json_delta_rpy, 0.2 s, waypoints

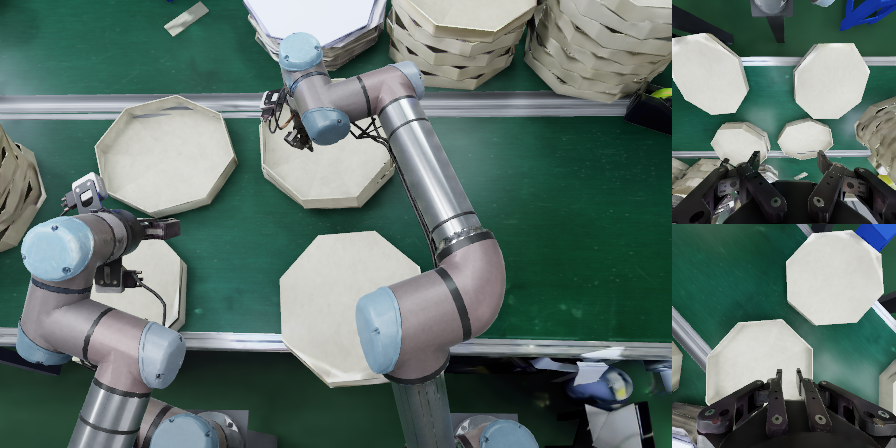R 641 80 247, 1 -1 -100, -73 68 -1, 24. L 371 359 419, 48 -1 -88, 2 100 0, 88. Camera 2 -7 1334, 38 3 -93, 2 -100 -2

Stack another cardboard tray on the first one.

{"right": {"position": {"x": 22.3, "y": -70.9, "z": 92.8}, "rotation": {"roll": 0.0, "pitch": -0.1, "yaw": 0.9}}}
